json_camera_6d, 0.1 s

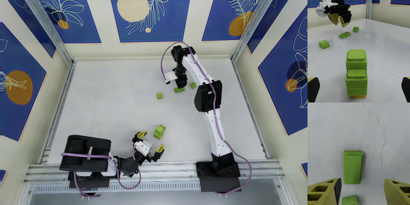R 145 -118 982, -2 45 89, -34 -84 42, 49. L 0 175 771, 59 -63 50, 80 51 -31, 92. Camera 851, -1 -51 -86
{"right": {"position": [0.145, -0.118, 0.982], "rotation": [-0.942, 0.291, -0.170, -0.336, -0.843, 0.420], "gripper": 0.049}, "left": {"position": [0.000, 0.175, 0.771], "rotation": [0.063, -0.582, -0.811, 0.802, 0.513, -0.306], "gripper": 0.092}}

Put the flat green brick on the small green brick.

{"right": {"position": [0.158, -0.109, 0.993], "rotation": [-0.944, 0.290, -0.155, -0.328, -0.822, 0.465], "gripper": 0.050}, "left": {"position": [0.000, 0.175, 0.771], "rotation": [0.064, -0.582, -0.811, 0.802, 0.513, -0.305], "gripper": 0.093}}
